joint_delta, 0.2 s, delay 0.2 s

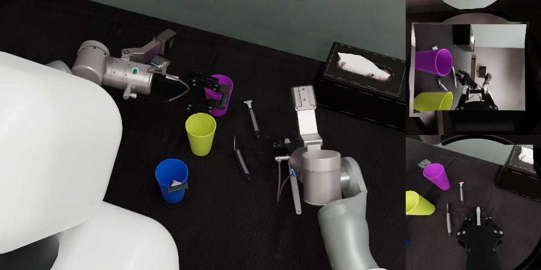R joints 28 40 -41 -95 50 43 -10, 546 -141 47, 67 33 -67, 44 -90 0, 26. L joints -43 28 47 -65 -133 55 2, 522 5 158, 24 -96 -15, 11 -13 99, 38. Camera -115 -229 938, 55 24 -80, 39 -92 0

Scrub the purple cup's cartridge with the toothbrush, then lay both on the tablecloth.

R468515507484496464493501 L499500500499497504501462
